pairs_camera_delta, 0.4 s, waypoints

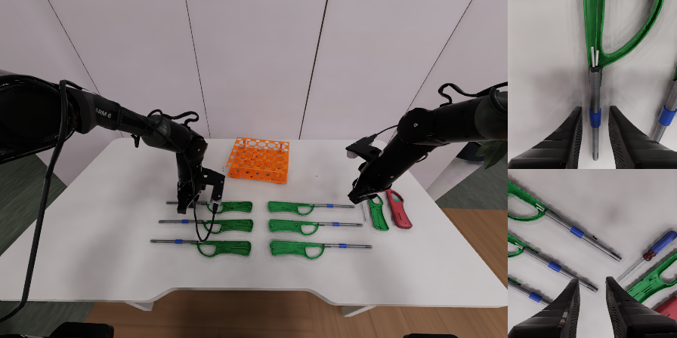R 273 70 482, -8 63 77, 82 -40 41, 23. L -188 96 558, -21 69 69, -2 70 -71, 22. Camera 479, 1 -71 -70

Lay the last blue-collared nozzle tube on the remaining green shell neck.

R: position x=+0 y=+0 z=+0 rotation rx=-0.1 ry=+0.1 rz=+0.0 grip=+1 | L: position x=-10 y=-25 z=-27 rotation rx=-0.1 ry=+0.0 rz=+0.1 grip=+2
